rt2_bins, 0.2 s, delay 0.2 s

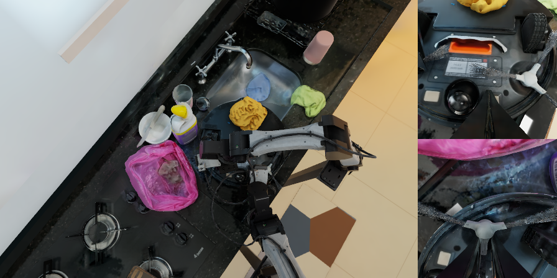R 367 46 216, 13 15 -98, 80 -61 1, 17. L 244 18 226, 44 -57 -70, -80 -60 -1, 0. Camera 297 198 1135, 16 -21 -96, -79 -61 0

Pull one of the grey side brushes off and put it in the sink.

0 129 130 133 131 126 129 255 128 128 128 128 127 128 255
